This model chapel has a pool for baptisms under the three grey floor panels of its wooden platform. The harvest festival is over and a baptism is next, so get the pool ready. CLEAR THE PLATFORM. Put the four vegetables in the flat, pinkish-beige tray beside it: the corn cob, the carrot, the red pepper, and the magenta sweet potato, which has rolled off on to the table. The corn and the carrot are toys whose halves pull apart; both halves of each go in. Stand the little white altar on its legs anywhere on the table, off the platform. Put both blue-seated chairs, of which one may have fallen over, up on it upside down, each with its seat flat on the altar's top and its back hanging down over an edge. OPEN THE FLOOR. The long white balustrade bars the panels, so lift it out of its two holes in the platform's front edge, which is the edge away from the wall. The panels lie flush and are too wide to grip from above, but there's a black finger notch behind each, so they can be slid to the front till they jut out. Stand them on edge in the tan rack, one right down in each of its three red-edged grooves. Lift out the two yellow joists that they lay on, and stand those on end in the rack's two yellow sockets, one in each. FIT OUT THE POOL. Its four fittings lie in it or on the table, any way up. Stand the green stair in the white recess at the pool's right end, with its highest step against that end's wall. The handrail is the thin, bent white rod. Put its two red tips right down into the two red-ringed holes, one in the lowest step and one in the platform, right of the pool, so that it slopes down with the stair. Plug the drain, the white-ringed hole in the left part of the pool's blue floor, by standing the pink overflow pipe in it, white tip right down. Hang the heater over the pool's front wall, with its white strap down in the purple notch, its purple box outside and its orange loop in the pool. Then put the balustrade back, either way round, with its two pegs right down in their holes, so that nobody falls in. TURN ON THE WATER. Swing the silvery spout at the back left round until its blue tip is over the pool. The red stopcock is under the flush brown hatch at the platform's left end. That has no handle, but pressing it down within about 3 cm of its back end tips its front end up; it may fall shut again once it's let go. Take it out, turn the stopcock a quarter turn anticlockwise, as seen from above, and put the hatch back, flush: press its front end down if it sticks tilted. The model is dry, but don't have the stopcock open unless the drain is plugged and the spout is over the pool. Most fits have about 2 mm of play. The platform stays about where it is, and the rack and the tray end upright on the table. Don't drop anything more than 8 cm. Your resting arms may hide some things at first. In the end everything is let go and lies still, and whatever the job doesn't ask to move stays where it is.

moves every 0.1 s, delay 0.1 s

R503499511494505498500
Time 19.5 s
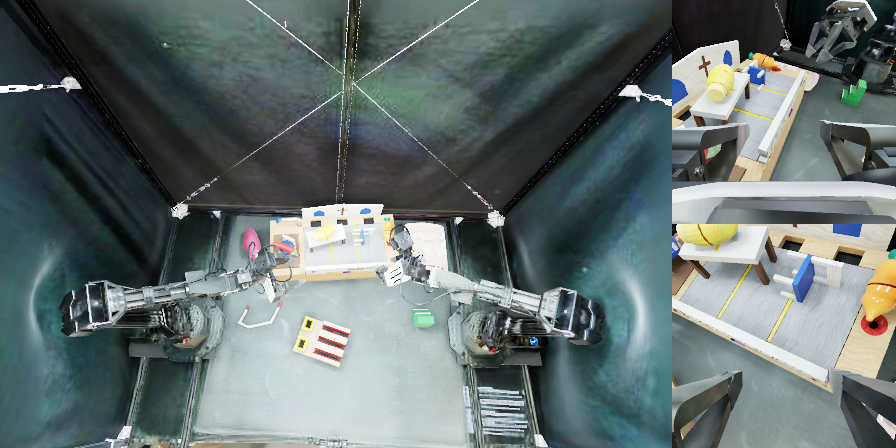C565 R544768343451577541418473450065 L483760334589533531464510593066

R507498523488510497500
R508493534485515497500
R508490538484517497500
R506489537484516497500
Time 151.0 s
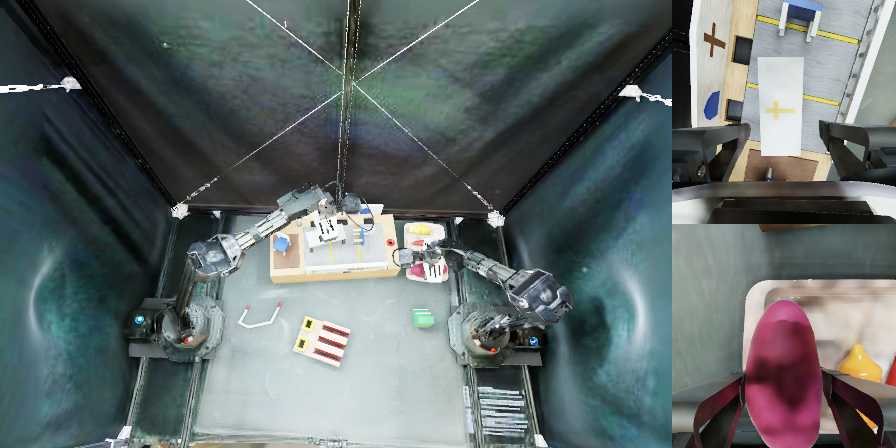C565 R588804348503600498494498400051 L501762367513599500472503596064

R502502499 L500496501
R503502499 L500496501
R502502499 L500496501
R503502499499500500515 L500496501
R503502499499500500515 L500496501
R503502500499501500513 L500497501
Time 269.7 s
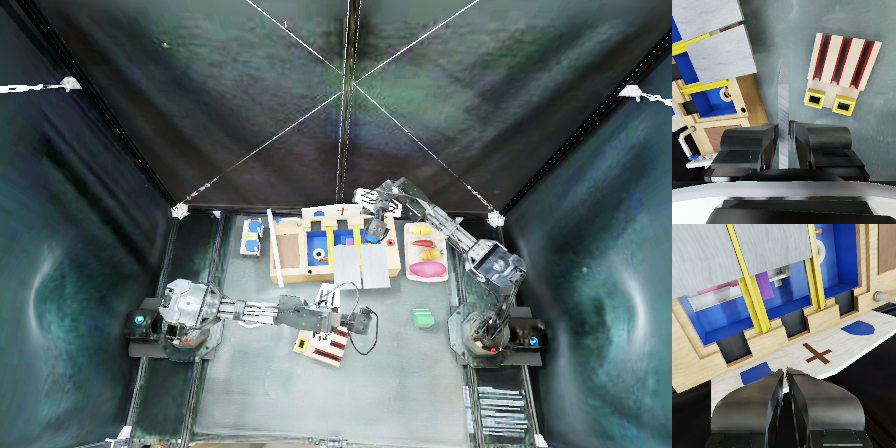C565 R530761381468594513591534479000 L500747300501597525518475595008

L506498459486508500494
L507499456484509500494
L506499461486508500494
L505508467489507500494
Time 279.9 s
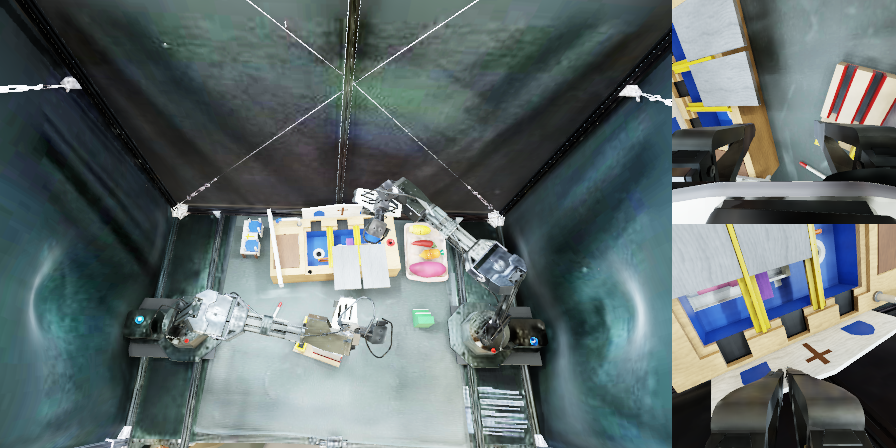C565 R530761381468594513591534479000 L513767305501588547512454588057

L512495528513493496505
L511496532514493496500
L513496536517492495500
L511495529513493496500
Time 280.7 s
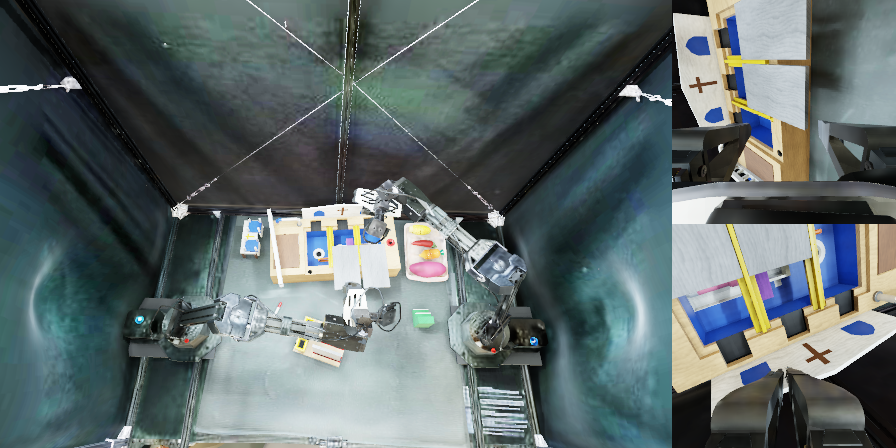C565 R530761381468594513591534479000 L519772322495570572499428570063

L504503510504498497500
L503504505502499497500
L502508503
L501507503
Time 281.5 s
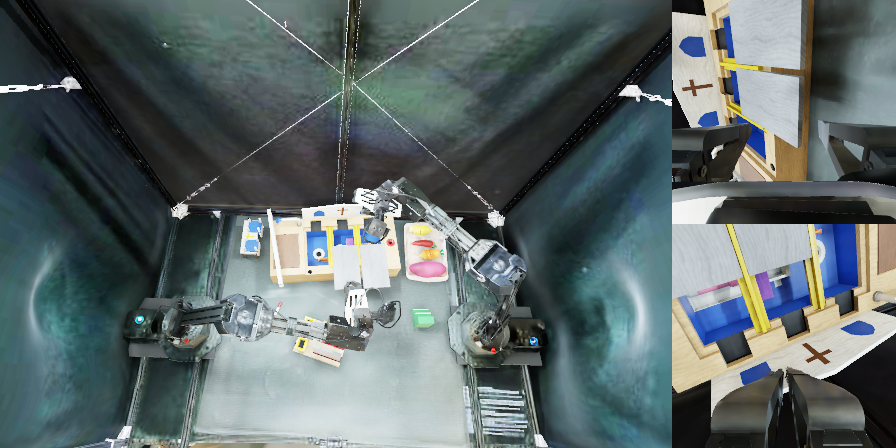C565 R530761381468594513591534479000 L521779325495567574497425567063

L500502503
L500499503
L500497503
L500496503
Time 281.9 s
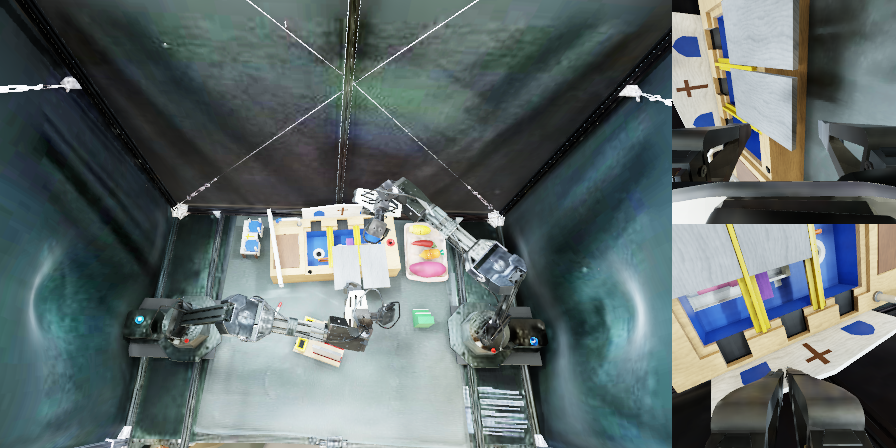C565 R530761381468594513591534479000 L520782325495567574497425567063

L500495502
L501495502
L501495503
L500495503
L501494503
L501494502
L500494502
L501494502
L501494503
L501494503
L501494503
L500494502
L501494503
L501494503
L500495502
L500500509
L499504516
L499503515
L499503516
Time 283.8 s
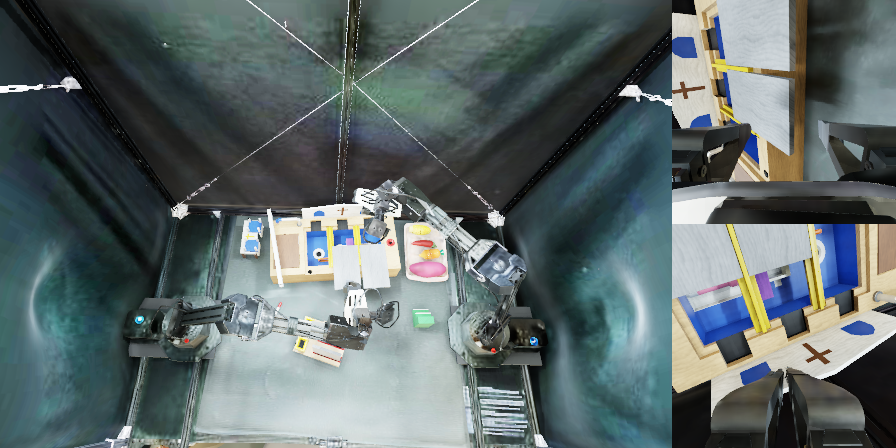C565 R530761381468594513591534479000 L520784327495567574498425567063

L499502515
L500503514
L500500511
L500500510
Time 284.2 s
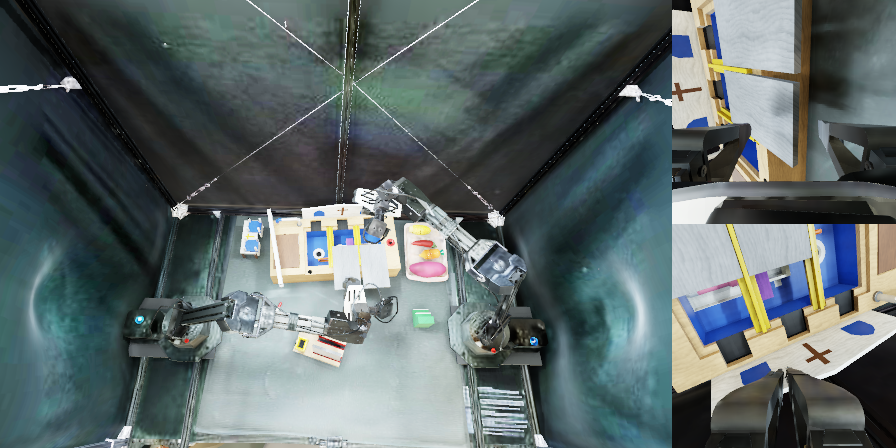C565 R530761381468594513591534479000 L520786331495567574497426567063

L500500509
L499501509
L499501511
L499501511
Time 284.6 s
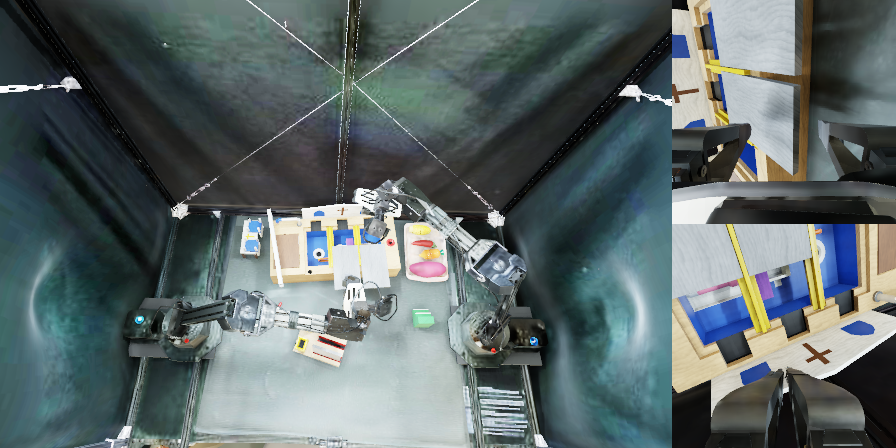C565 R530761381468594513591534479000 L520788332496567574498426567063

L500499510
L500498506
L500496505
L500495504
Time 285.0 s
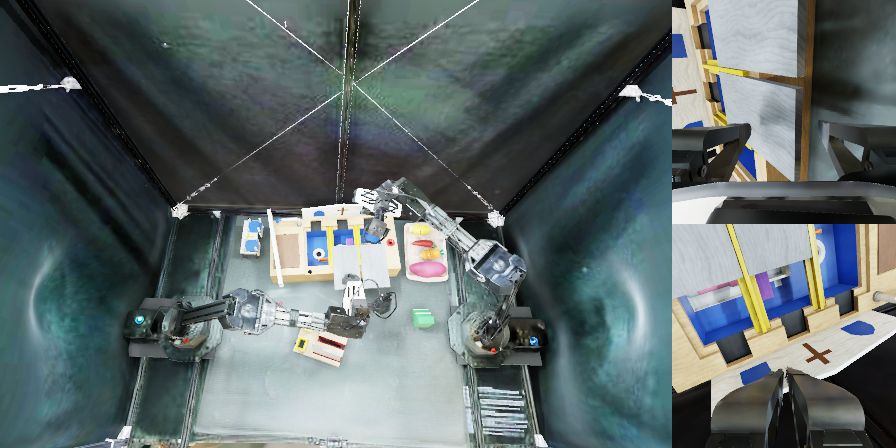C565 R530761381468594513591534479000 L520789334495567574497426567063

L500495504
L500495504
L500495504
L500495504
L500495504
L500495504
L500495504
L500495504
L500495504
L500495503
L500495502
L500496501
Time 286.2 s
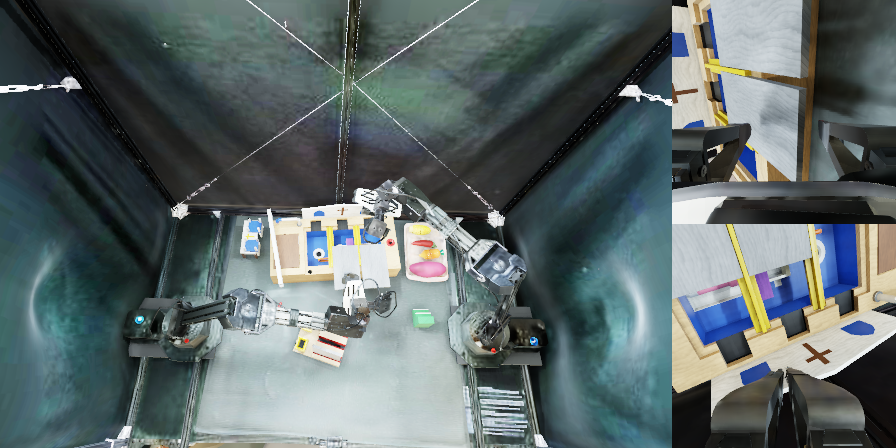C565 R530761381468594513591534479000 L520789335495566575497425566063

L501497500
L500497500
L500496500
L500497500
L500496500
L500497500
L500497500
L501497500
L500497500
L501497500
L501496501500500499481
L501494502500500499481
L501489502500501499484
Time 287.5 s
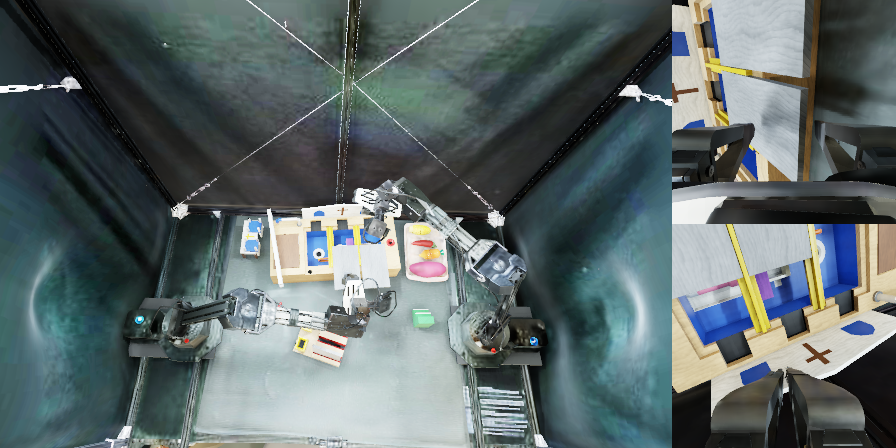C565 R530761381468594513591534479000 L520789335495566575496425566051

L501484501500501499494
L501481501500501499493
L501480500500500499495
L502479500500500499492
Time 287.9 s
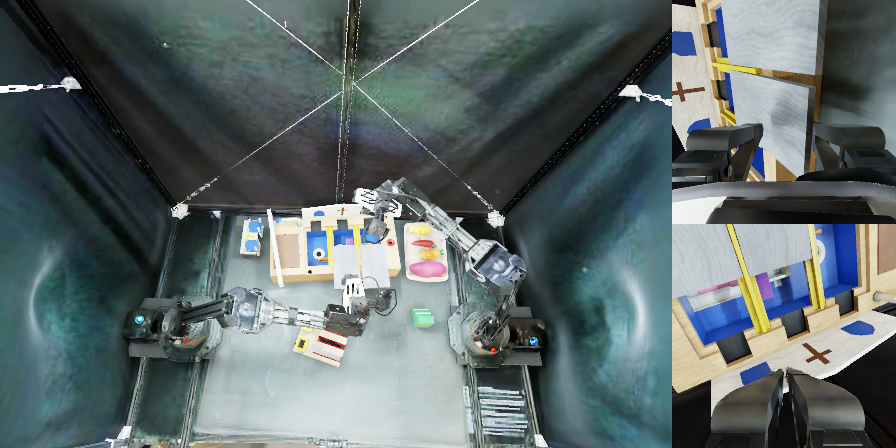C565 R530761381468594513591534479000 L519786336495566575496425566038

L502478500500500499494
L502477502500501498494
L502478503
L503477505499500498495
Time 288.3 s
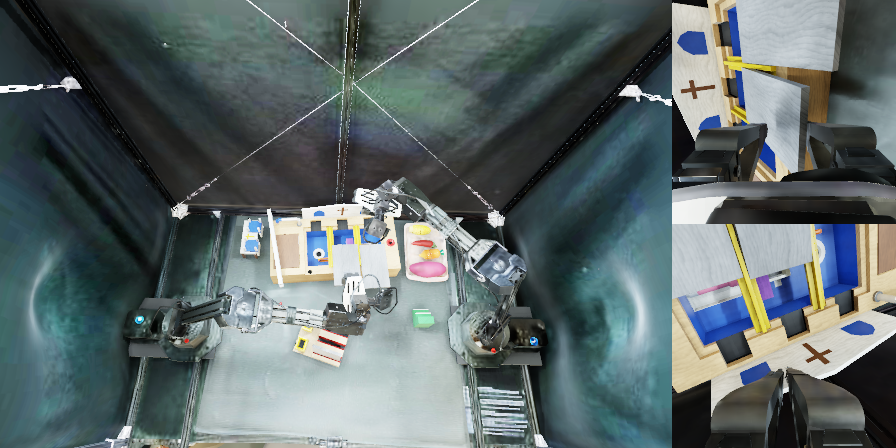C565 R530761381468594513591534479000 L519781336495566575497425566030

L502478506
L502478505500500499494
L502478505
L502479505500501498495
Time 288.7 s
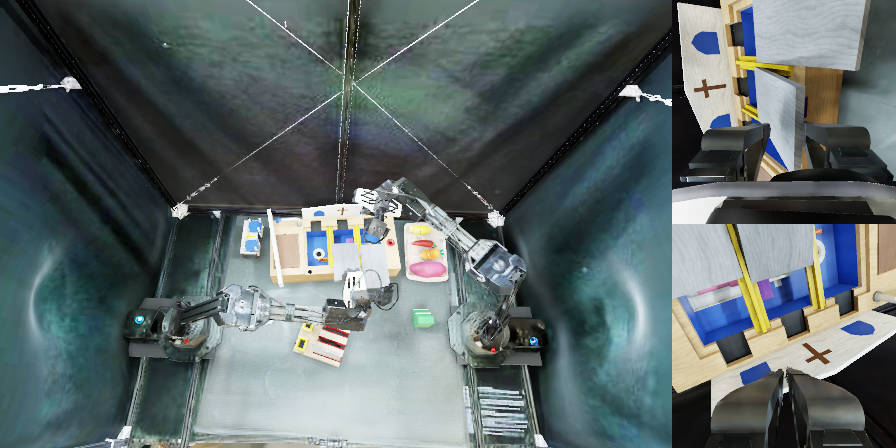C565 R530761381468594513591534479000 L519776338494566575497425566024

L502480507
L502480508
L502481508
L502480508500500498495
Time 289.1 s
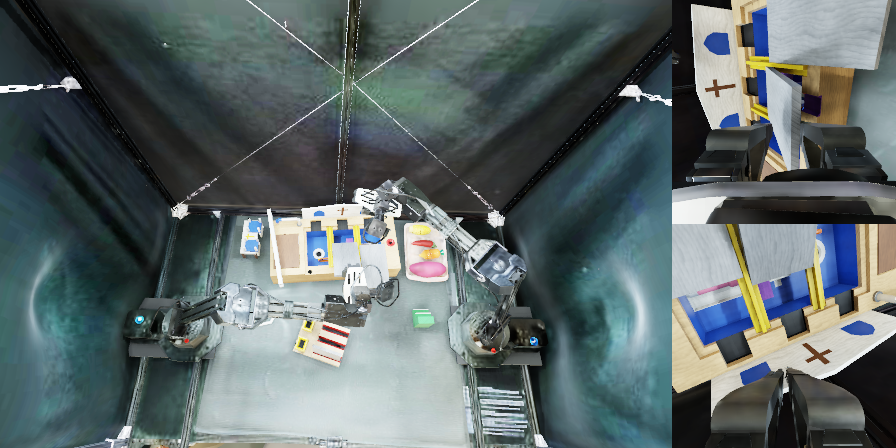C565 R530761381468594513591534479000 L519772340495566575497425566021

L502481507500501498495
L502486504500501498493
L502491500500501498495
L503493499500501498486
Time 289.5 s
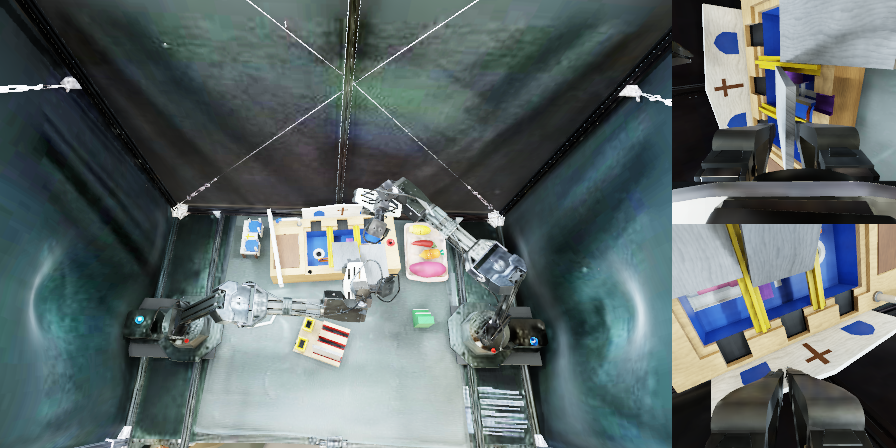C565 R530761381468594513591534479000 L519769342495566575497425566014

L502494499500501499488
L502494499500501499493
L502494499500501499493
L503494499500501498493
L503475499
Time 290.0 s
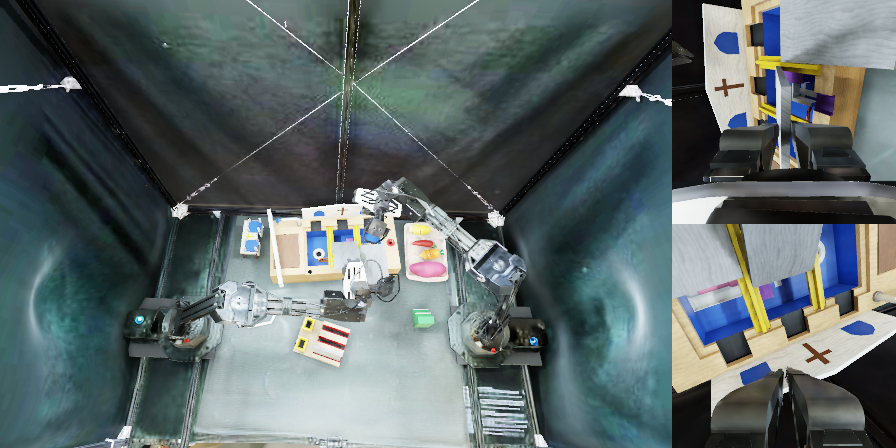C565 R530761381468594513591534479000 L519769342495566575496425566008

L502457499
L499454487495503499493
L496461475489505499494
L494477462484508500494
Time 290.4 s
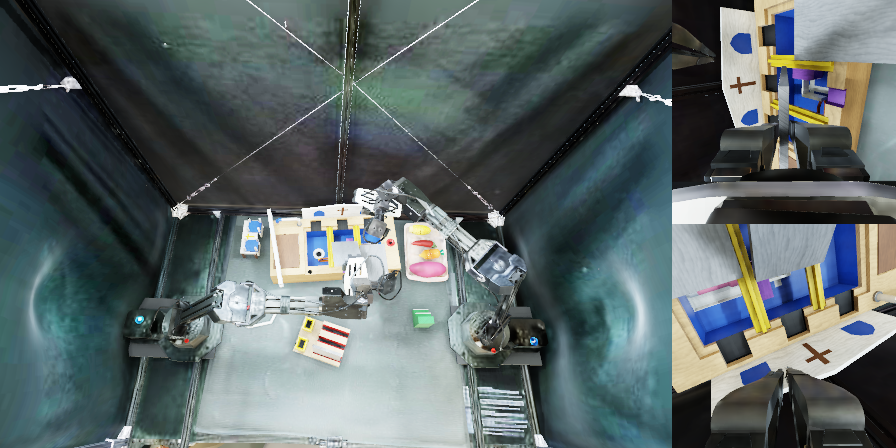C565 R530761381468594513591534479000 L518759341495569573498427569008

L494487454482509500494
L497494464487508500494
L496497464486508500494
L493499460484509501494
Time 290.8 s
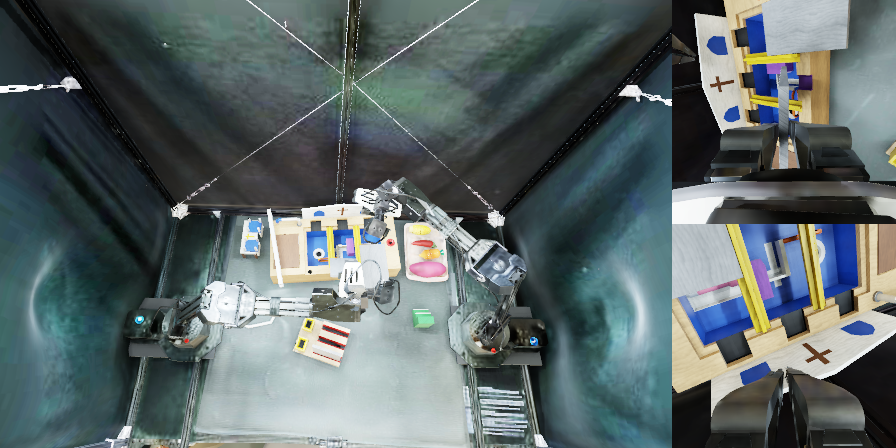C565 R530761381468594513591534479000 L516755329499581559503441580008

L494498468487507501494
L494498465486508501494
L493500459484509502494
L495499467487508501494
